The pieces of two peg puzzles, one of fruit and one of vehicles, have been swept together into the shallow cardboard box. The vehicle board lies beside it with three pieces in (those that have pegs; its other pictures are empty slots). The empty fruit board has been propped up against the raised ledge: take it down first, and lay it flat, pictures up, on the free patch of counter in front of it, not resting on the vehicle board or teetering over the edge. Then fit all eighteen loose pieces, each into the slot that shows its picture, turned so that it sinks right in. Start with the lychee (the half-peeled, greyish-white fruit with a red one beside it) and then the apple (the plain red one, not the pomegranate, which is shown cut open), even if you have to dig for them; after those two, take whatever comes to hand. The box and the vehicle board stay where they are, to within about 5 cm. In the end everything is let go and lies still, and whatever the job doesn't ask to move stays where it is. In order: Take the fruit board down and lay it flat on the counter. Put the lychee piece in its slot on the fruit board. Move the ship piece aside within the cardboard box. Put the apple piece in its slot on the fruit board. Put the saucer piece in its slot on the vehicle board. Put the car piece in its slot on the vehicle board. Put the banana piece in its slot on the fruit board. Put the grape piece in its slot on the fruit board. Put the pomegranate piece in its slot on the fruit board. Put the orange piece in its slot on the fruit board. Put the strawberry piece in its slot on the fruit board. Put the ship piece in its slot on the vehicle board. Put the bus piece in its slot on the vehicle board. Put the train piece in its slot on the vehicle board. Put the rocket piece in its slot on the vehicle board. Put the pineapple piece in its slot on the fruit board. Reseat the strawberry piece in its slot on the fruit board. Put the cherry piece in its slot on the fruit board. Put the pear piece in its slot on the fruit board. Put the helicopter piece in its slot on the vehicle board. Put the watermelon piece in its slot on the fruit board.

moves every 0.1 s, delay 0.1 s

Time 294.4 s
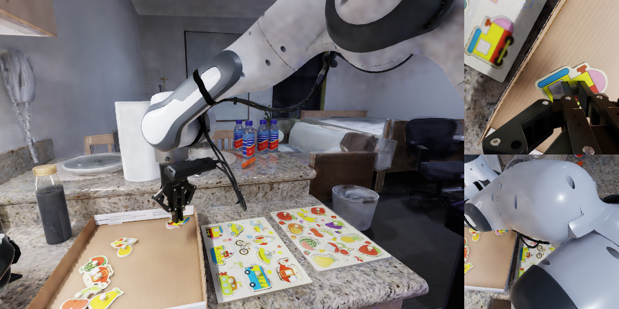C514 R464586398502600496435498424012e553475336

R560498516503468500490
R553499514503472500490
R542509509504477501490
R534519507504481501490
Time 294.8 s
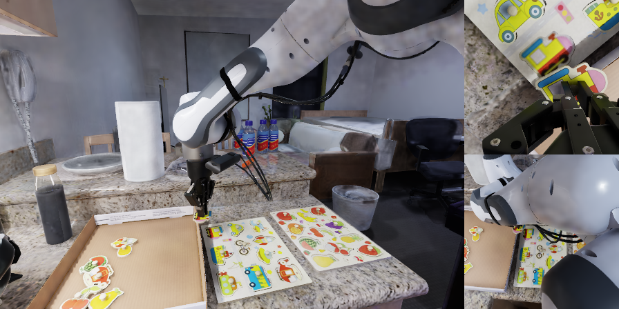C514 R480586405503600495461497408012e560470337

R524531502504487500490
R516537500504491500490
R508533499504495500490
R504527500504497500490
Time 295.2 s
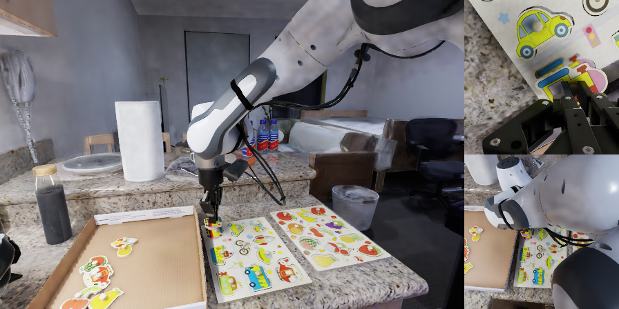C514 R487594406503600496473497404012e563470339

R503517501504498500490
R502508502504498501490
R502503503504499501490
R503501503504499500490
